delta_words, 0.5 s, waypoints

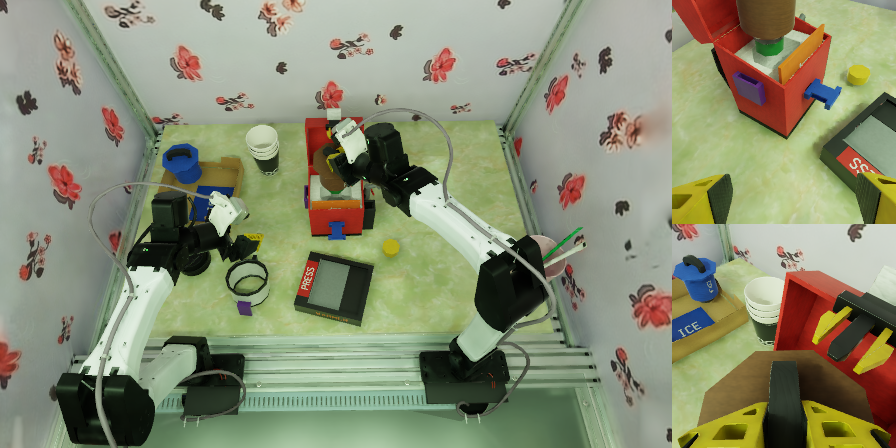R -6 711 579, -62 44 65, 71 -6 71, 14. L -191 762 424, 72 48 50, 57 -1 -82, 64. Camera 985, -1 87 49, 100 1 0

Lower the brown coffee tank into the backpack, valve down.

R left 1 down 27 near 3 tipnear 6 ccw 2 close 14 L right 0 close 1
